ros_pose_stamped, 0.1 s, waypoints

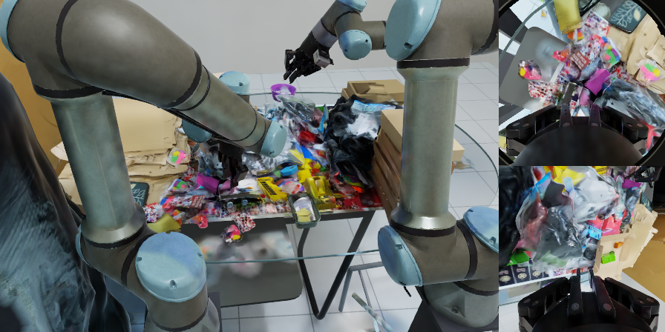R 712 -55 234, 32 46 -83, -13 89 44, 20. L 410 167 73, 10 5 -99, 91 41 11, 38. Camera -465 227 784, 79 -10 -61, -13 -99 0
right_pose: {position: {x: 0.7122, y: -0.0550, z: 0.2336}, orientation: {x: -0.027, y: 0.957, z: 0.234, w: 0.172}}
right_gripper: {position: 0.0196}
left_pose: {position: {x: 0.4102, y: 0.1670, z: 0.0730}, orientation: {x: 0.543, y: 0.838, z: 0.048, w: 0.030}}
left_gripper: {position: 0.0381}

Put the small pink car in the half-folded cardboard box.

right_pose: {position: {x: 0.7123, y: -0.0549, z: 0.2334}, orientation: {x: -0.027, y: 0.956, z: 0.235, w: 0.172}}
right_gripper: {position: 0.0197}
left_pose: {position: {x: 0.4165, y: 0.1761, z: 0.0800}, orientation: {x: 0.495, y: 0.867, z: 0.053, w: 0.032}}
left_gripper: {position: 0.0390}
